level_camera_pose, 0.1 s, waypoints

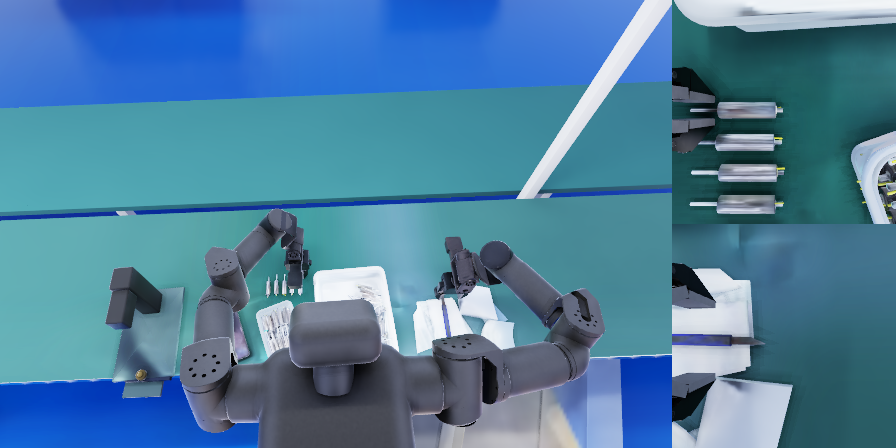R 340 1196 462, -1 100 0, 100 1 4, 58. L -153 1279 577, -1 100 -7, -100 -1 -4, 15. Camera 1290, -2 85 52, 100 2 0
R585799366499600500600501504058 L462820394499600493400499496015

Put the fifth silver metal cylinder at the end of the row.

R585799365500600499600500504058 L461810394500600493400500496020
